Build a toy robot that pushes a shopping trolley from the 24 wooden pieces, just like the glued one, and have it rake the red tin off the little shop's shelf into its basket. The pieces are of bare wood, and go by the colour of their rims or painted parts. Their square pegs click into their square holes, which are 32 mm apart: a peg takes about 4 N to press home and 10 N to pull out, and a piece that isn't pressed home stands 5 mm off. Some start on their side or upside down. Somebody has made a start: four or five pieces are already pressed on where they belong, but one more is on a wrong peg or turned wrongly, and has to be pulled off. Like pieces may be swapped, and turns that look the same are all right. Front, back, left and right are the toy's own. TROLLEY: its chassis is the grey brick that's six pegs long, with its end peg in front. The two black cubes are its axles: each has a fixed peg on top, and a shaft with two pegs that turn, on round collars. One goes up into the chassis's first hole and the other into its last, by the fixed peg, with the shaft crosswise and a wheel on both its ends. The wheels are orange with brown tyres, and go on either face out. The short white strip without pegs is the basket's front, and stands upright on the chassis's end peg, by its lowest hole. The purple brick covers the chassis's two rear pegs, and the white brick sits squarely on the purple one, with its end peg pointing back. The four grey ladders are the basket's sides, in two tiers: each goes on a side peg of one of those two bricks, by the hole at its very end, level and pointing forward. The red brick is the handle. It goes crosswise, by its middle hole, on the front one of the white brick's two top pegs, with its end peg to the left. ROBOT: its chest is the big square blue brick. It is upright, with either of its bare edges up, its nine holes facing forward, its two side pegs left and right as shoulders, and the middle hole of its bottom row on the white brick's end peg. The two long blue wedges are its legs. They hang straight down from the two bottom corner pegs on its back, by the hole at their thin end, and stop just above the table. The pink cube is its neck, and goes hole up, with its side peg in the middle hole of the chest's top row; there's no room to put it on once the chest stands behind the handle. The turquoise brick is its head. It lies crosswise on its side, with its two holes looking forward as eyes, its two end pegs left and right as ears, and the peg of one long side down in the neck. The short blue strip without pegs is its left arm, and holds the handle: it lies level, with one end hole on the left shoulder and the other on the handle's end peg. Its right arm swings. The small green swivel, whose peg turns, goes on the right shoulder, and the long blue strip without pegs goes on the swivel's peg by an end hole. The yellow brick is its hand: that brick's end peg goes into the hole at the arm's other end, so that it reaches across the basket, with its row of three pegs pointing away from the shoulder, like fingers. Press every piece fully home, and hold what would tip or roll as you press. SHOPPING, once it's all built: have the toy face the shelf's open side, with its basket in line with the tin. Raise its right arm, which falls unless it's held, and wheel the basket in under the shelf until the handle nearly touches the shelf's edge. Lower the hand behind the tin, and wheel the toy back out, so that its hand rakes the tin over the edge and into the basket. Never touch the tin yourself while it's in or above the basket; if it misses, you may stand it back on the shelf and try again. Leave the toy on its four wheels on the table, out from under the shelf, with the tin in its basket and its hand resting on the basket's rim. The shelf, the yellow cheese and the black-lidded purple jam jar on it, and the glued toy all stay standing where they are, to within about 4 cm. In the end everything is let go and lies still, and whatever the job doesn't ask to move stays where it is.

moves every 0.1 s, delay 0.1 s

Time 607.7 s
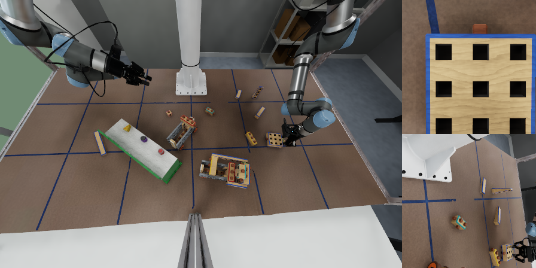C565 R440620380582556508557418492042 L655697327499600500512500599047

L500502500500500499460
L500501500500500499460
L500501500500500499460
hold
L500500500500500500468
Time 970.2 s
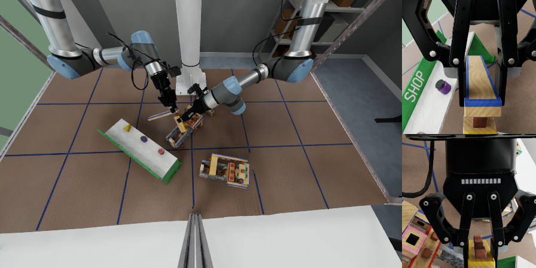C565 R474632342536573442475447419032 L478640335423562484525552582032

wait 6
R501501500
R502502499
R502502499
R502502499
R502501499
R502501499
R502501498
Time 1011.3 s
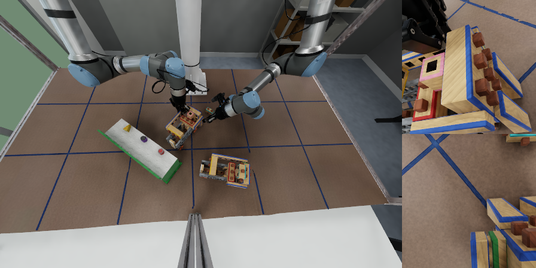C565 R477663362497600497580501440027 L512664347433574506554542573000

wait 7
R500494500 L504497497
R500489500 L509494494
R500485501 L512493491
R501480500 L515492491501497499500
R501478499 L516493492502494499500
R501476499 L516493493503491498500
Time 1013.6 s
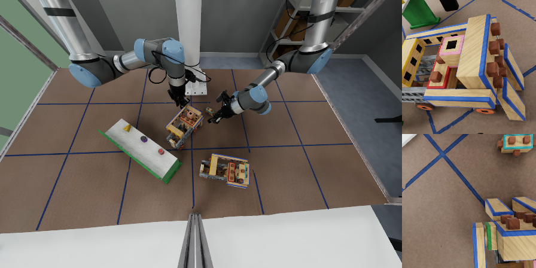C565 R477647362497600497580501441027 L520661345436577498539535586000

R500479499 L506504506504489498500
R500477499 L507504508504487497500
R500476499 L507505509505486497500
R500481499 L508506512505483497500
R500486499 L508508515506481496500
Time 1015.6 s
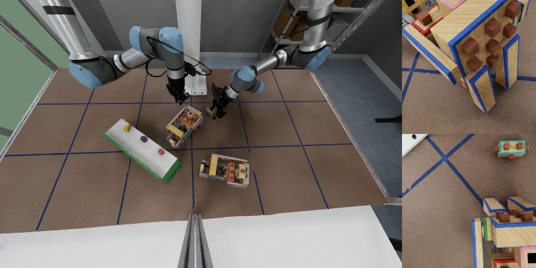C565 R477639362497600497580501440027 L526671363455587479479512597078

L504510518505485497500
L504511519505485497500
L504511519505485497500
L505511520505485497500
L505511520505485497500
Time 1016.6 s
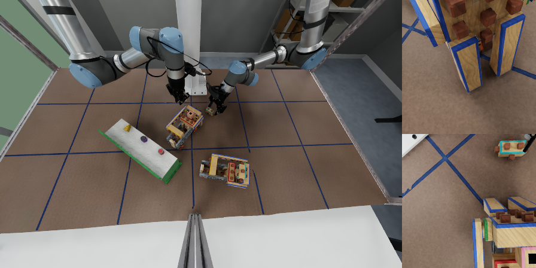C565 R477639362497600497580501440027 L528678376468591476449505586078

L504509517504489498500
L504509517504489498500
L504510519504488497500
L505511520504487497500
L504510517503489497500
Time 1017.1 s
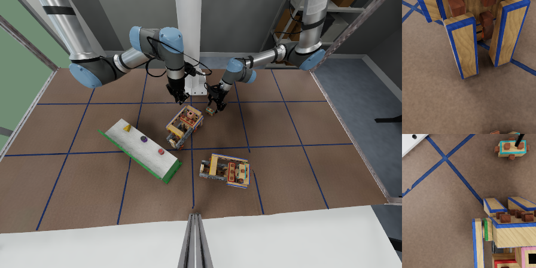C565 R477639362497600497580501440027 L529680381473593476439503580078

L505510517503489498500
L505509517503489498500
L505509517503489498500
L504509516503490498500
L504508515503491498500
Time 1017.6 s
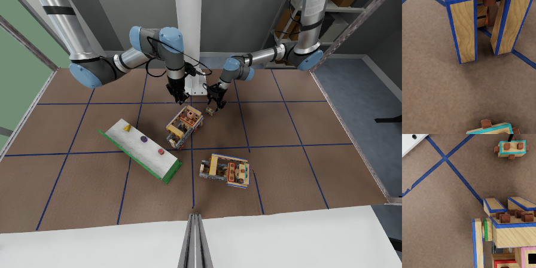C565 R477639362497600497580501440027 L530683386477594477432501573078

L504508514503492498500
L504507513503493498500
L504506511502493498500
L504505510502494499500
L503505509501495499500
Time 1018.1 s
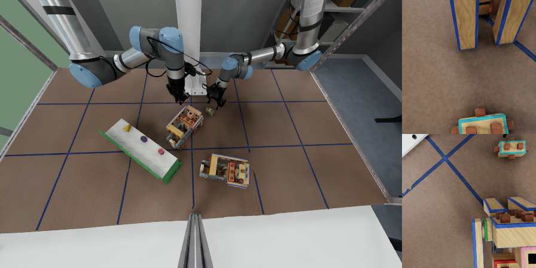C565 R477639362497600497580501440027 L531685390480595478426501568078

L503504508501495499500
L503504508501496499500
L503504507501496499500
L503503506501497499500
L503503505501497499500
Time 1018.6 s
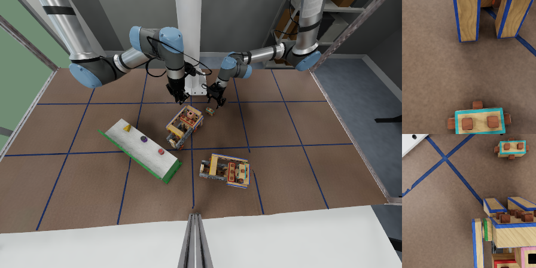C565 R477639362497600497580501440027 L531686392482596478423500564078

L503503505501497499500
L503502504
L503502504
L503502504500498499500
L502502503
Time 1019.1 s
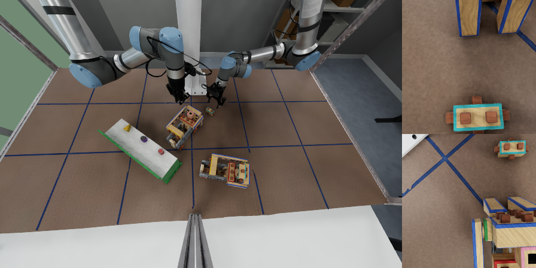C565 R477639362497600497580501440027 L532687394483596479422500562078

L502502503500498499500
L502502503501498500500
L502502503501498500500
L502502503501498500500
L502502504501498499500
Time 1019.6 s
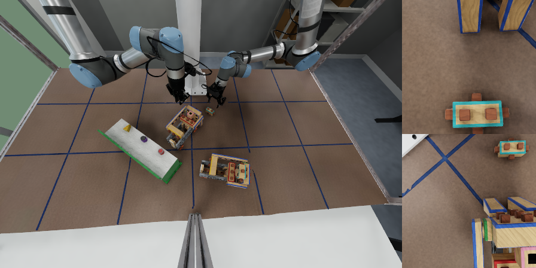C565 R477639362497600497580501440027 L532688395484596479421500561078

L502502504
L502502504501498499500
L502501503
hold
hold
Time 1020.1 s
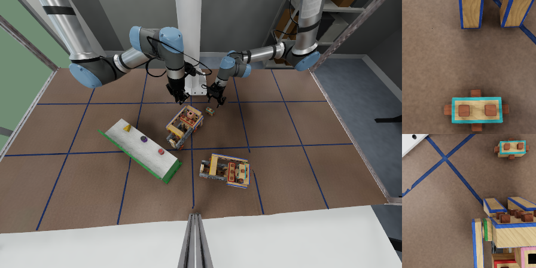C565 R477639362497600497580501440027 L532688396485597479420500559078

hold
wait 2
L500505498
L499510497
L498514496
L497517496
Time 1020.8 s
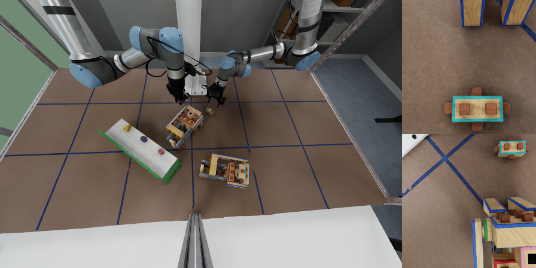C565 R477639362497600497580501440027 L533689396485597479419500559078

L497517496
L497516496
L498513496
L498511496
L498510496
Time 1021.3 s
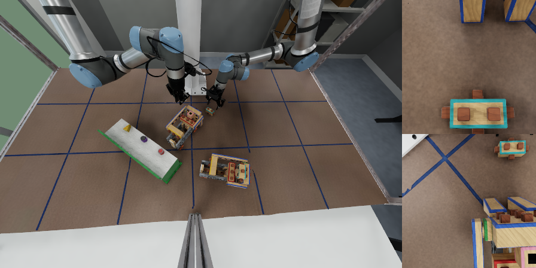C565 R477639362497600497580501440027 L532694395485597479419500559078

L498510496
L498510497
L498509497
L498508497
L498507498
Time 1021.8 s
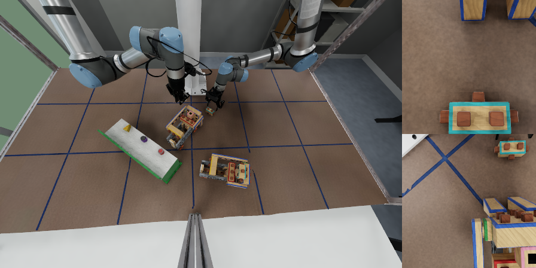C565 R477639362497600497580501440027 L532697394485597479419500559078

L498507498
L498506498
L498506498
L498505498
L498505498
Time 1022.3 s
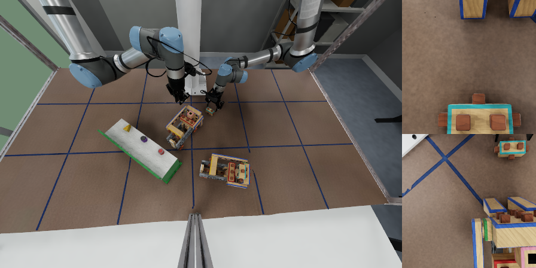C565 R477639362497600497580501440027 L531699394485597479419500559078

L498504498
L499504498
L499504498
L499504498
L499504498
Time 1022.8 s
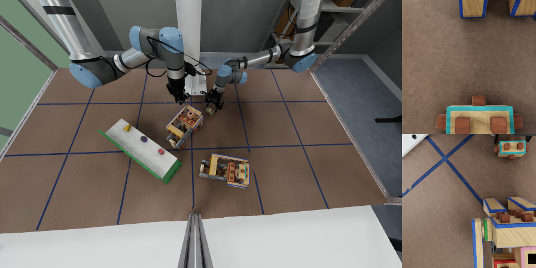C565 R477639362497600497580501440027 L531700393485597479419500559078

L499504498
L498505498
L498505498
L498504499
L499503499
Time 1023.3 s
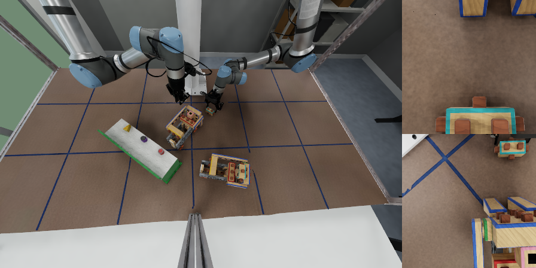C565 R477639362497600497580501440027 L531701393485597479419500559078

hold
L499501499500500500460
L499501499500500500460
L499500499500500500460
hold
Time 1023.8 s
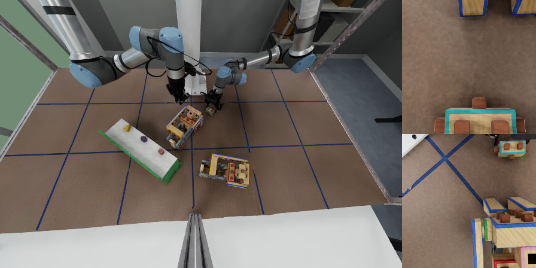C565 R477639362497600497580501440027 L531701393485597479419500559063

L500500500500500500460
L500500500500500500460
L500500500500500500460
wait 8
R494499500500502500500 L500497500
R488498499500504500500 L500493500
R482498498500507500500 L500490500
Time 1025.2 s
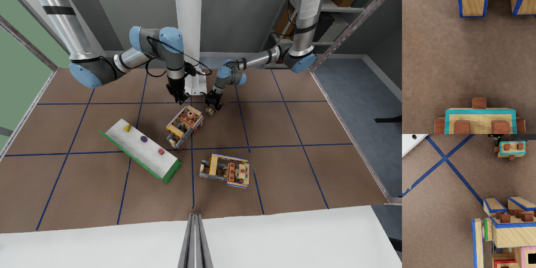C565 R476639362497600497580501440027 L530701393485597479419500559063

R479497498500508500500 L501487500
R477497498500509500500 L501487501
R481497498500508500500 L501489501
R481497499500508499500 L500486500
R481497499500509499500 L500483500
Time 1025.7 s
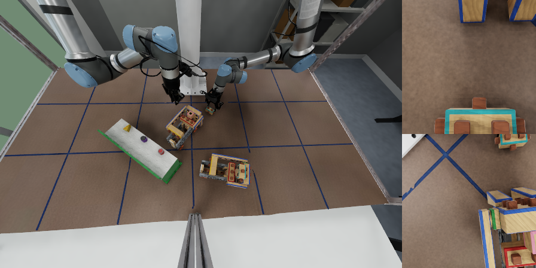C565 R470638362497600498575501433027 L530698393485597479419500559063

R479497499500510499500 L500479500
R479497498500510500500 L500477500
R478497498500511500500 L500476500
R479497498500510500500 L500477500
R481498498500510500500 L500477499
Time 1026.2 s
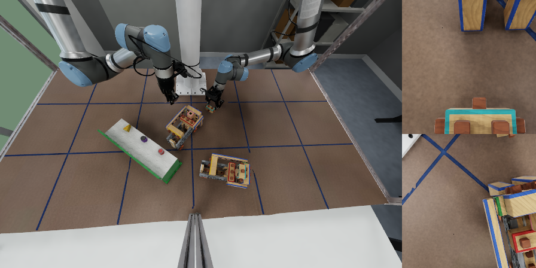C565 R464637361497600498567501426027 L530691393485597479419500559063

R483498499500509500500 L499476499500499501490
R485498499500509500500 L499476498
R485498499500509499500 L499475498500498501490
R486498499500509499500 L499475498
R486498499500508499500 L499475498500498501490
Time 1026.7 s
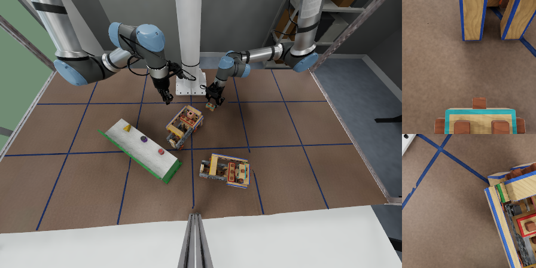C565 R459637361497600498560501420027 L530684392485596479419500558063

R486497499500508499500 L498475499
R487498499500507500500 L498477499499498501490
R487498499500508500500 L497476498499496502490
R486498499500509500500 L497476498499494503490
R485498499500510500500 L497475496499492504490
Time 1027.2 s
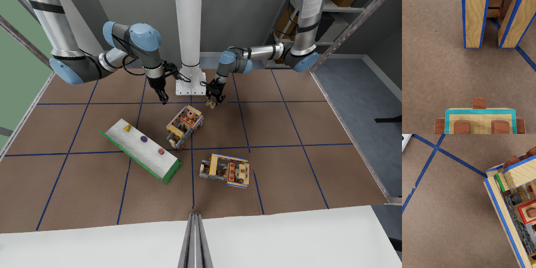C565 R455636360497600499553501415027 L529677392484596478417499556063

R485497499500511500500 L497475495499491505490
R484497499499511500500 L497475495499490505490
R484497498499511500500 L497475495498490505490
R483498498500511499500 L497475495498489505490
R482498498500512499500 L497475495498489506490
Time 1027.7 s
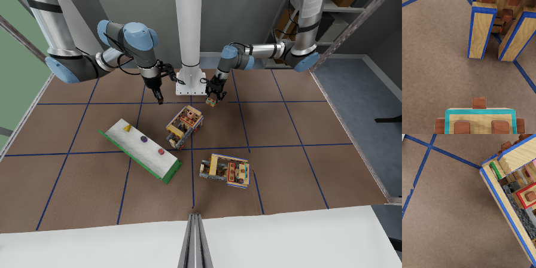C565 R450635360497600499543500410027 L528670391481595476412495548063

R482498498500513499500 L497475495499488506490
R481497499500513499500 L496475495499488507490
R483497499500512500500 L497478495499489506490
R482497499500513500500 L496478494499488507490
R481497498500514500500 L496478494499487507490
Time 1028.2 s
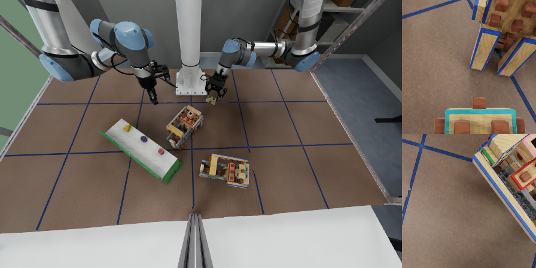C565 R445635360497600499531500405027 L527663390478594472408489537063

R479497498500516500500 L496477494499486508490
R479497498500516499500 L495477494499486508490
R479497498500516499500 L495477493499485509490
R478497498500517499500 L494477493499485510490
R478497498499518499500 L494477493499484511490
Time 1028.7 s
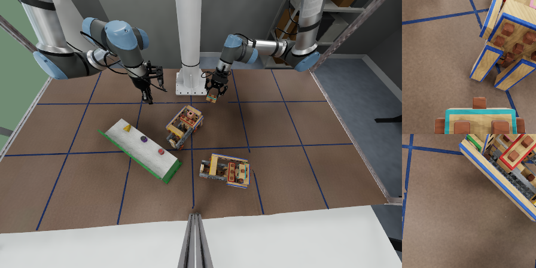C565 R438634359497600500513500401027 L525656388474591468404481522063

R480497499499516500500 L495480494499486509490
R480497498499516500500 L495480494500486510490
R479496498500516500500 L494481494500486510490
R478496498500517499500 L494480494500485511490
R481497498500515499500 L495483494500487509490
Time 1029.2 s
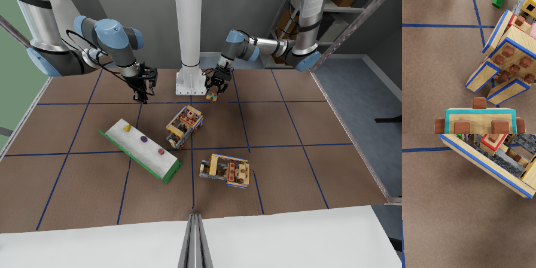C565 R432633358497600500498500400027 L524651386470588464405472509063

R480497499500516499500 L495483494500487510490
R480497498500516499500 L494484494500487510490
R478497498500517499500 L494483494500486511490
R481497498500515499500 L494485495500487510490
R480497498500516500500 L494485495501487510490
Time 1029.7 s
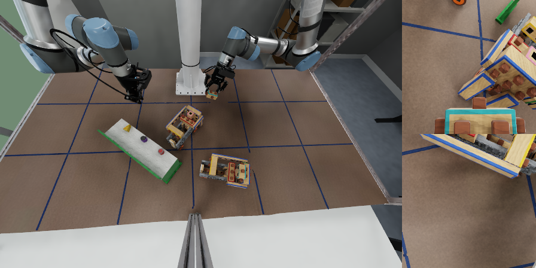C565 R426633358498600500481500402027 L522646384467585460408462496063

R480497498500516500500 L494486494501487511490
R478496498500517500500 L494485494501486511490
R481497499500515499500 L495487494501487510490
R480497499499515499500 L495487494501487511490
R480497499499516499500 L494488494501487511490
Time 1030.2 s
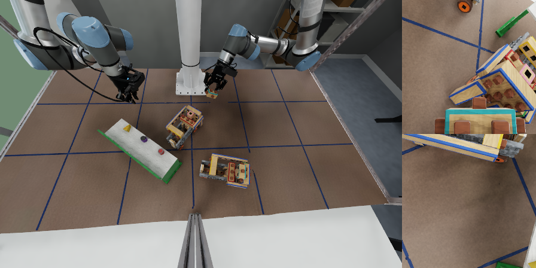C565 R419632357498600501465500406027 L520642382463582456414452483063

R478496498499517499500 L494487494502487512490
R480497498500515500500 L494488494502488511490
R479496498500516500500 L494489494502488511490
R479497498500516500500 L494489494502488511490
R478497498500516499500 L494489493502487511490
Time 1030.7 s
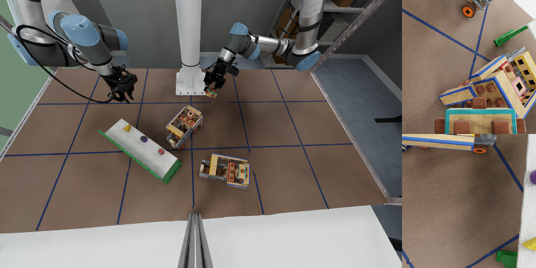C565 R413631357498600500450499414027 L518639381460579453423443471063

R479497498500515499500 L495490494501488511490
R478497498500515499500 L494491494502488511490
R478496498500515499500 L494492494502488511490
R477496498500516499500 L494492494502488511490
R477496498500516500500 L494492494502488511490
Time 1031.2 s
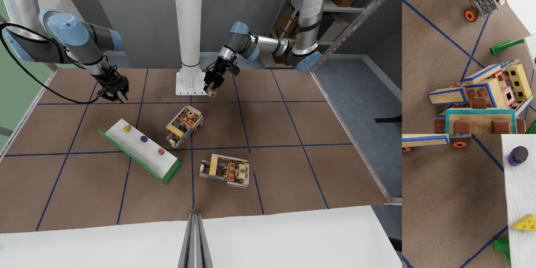C565 R406630356499600501436500423027 L517636379457575449434436461063

R477496498500516500500 L494493494502489511490
R476496498499515500500 L494493494502489511490
R476496498499515499500 L495494494502489511490
R476496498499515499500 L495494494502489511490
R480497498500512499500 L495495495502491510490
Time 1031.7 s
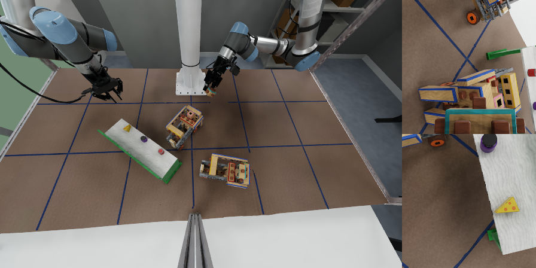C565 R399629356499600500424500434027 L515634377455571446447430452063

R480497498500512499500 L495495495502491510490
R480497498500511500500 L495495495502492509490
R478497498500512500500 L495496495502492509490
R477497498500512500500 L496496495502492509490
R476496498500512500500 L496496495502492509490
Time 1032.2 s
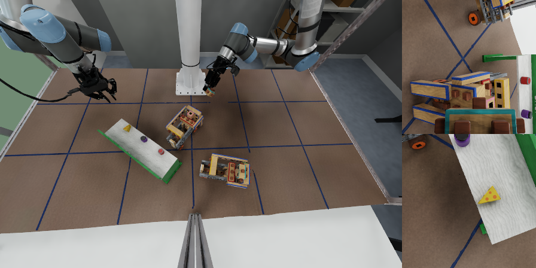C565 R392628355500600501417500445027 L514632376453568444459427446063

R481497499500510499500 L496497496502493508490
R481497499500509499500 L496497496502493508490
R480497498500509499500 L496497496502492509490
R479497498499509500500 L495496495502492510490
R477496498499509500500 L495496495503491510490
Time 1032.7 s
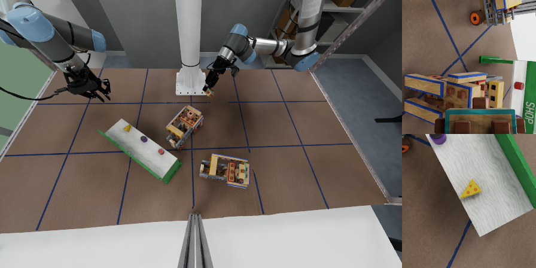C565 R386628355500600501411500454027 L512631374451565442470425441063

R479497498499508500500 L495496495503492510490
R484497499500506500500 L493496493504489514490
R490498499500504500500 L491495491505486517490
R495499499 L490495489506484521490
R498499500 L489494488507482524490
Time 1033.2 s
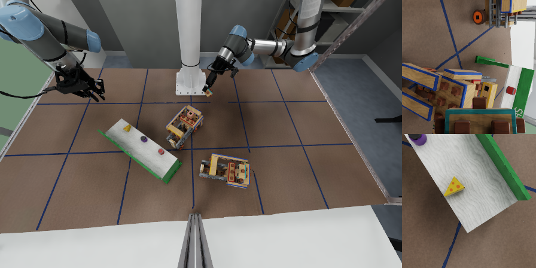C565 R381627354500600500408500460027 L510630372449561439487424436063

L488495487507482525490
L488496487508481526490
L487497486508482527490
L487498486508482527490
L487499486508483528490
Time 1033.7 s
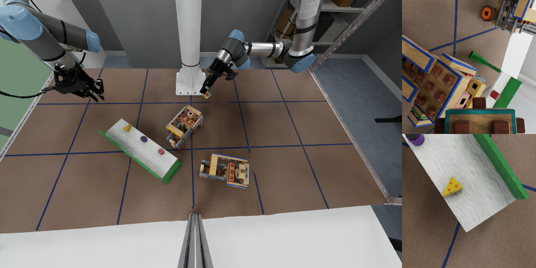C565 R381627354500600500408500461027 L507629368447552433520431430063

L486499486509483528490
L486500486509483528490
L486501485509484528490
L486502485509484529490
L486503484509485529490
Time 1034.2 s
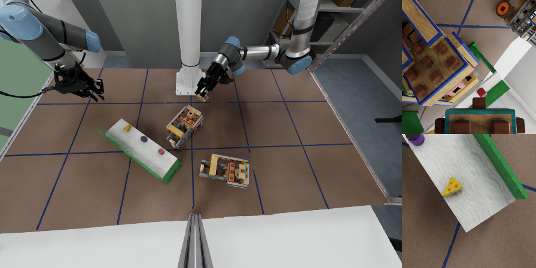C565 R381627354500600500408500461027 L502629364445543428550448431063

L485504484510485529490
L485505483510486529490
L484506483510487528490
L485506484509488527490
L487506485507490523490
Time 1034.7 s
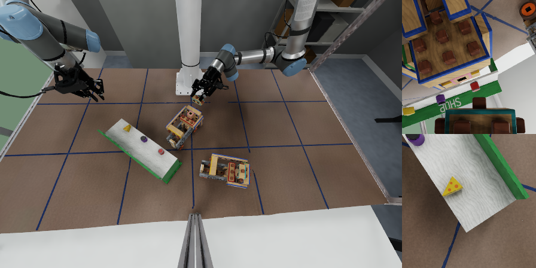C565 R381627354500600500408500460027 L498630359444534424572473435063

L489505486506491520490
L490505487505493517490
L490505488505493516490
L491504489505494514490
L492503491504495512490
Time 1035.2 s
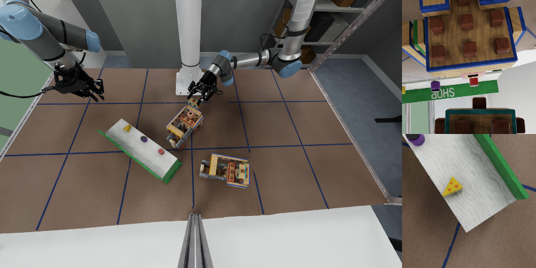C565 R381627354500600500408500460027 L494632356444528422580492440063

L493503491502497508490
L494502492501498505490
L494502492501499503490
L494501492
L494501493
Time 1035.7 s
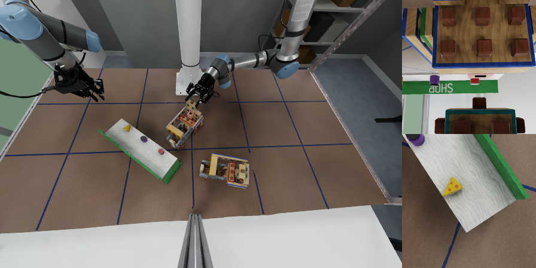C565 R381627354500600500408500460027 L492633353445526421582499443063

L494501494
L495501495
L495501495
L496501495
L496502496
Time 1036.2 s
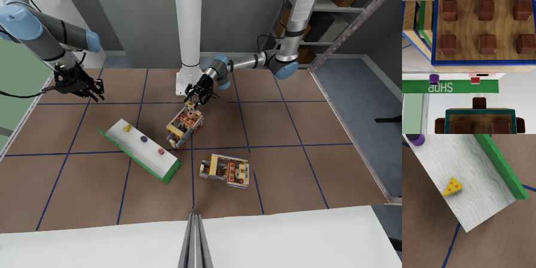C565 R381627354500600500408500460027 L491633352445526421582500443063

L496502496
L496502497
L497501497
L497501497
L497501497
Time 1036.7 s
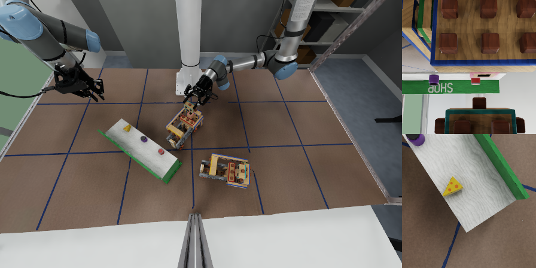C565 R381627354500600500408500460027 L490633351445526421582500443063

L497501497
L497501497
L497501497
L497501497
L497501497
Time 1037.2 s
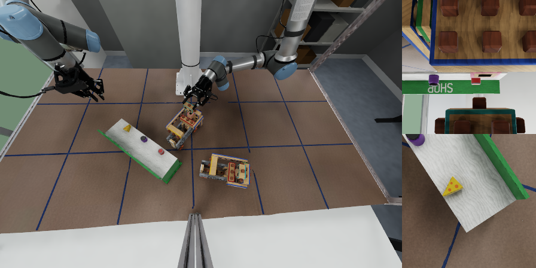C565 R381627354500600500408500460027 L489633350445526421582500443063

L498500498
L498500498
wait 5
L502502500
L503504500
L504505499
L504505499
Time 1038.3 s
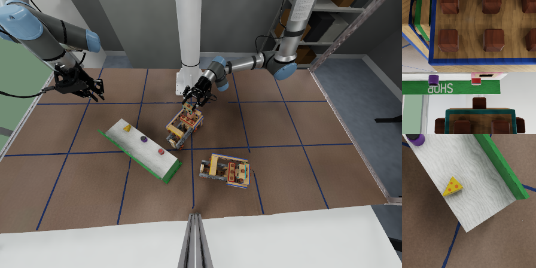C565 R381627354500600500408500460026 L488634349445526421582500443063

L504505499
L504505499
L504505499
L504504499
L504504499
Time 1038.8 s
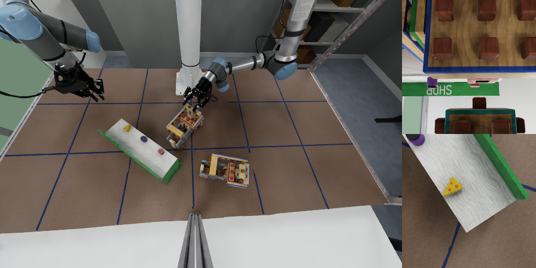C565 R381627354500600500408500460026 L489635349445526421582500443063

L503504500
L502504500
L501504500
L501504500
L501504500
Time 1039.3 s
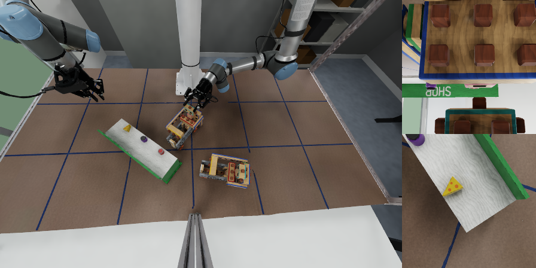C565 R381627354500600500408500460026 L490637348445526421582500443063

L501504501
L501504501
L500504501
L500504501
L500503501
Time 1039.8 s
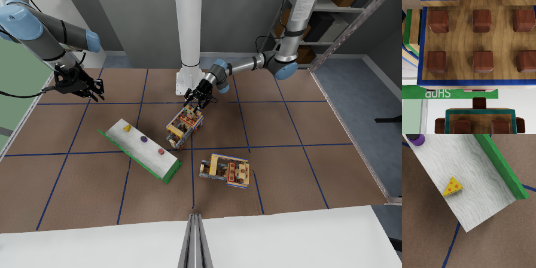C565 R381627354500600500408500460026 L490638348445526421582500443063

hold
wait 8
L500501499
hold
L500502499
L500503499
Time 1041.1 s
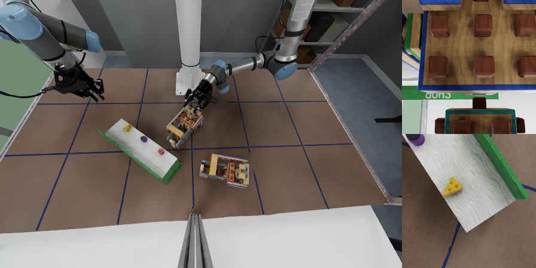C565 R381627354500600500408500460026 L490638348445526421582500443063

L500503500
L500503500
L500503500
L500503500
L499504500
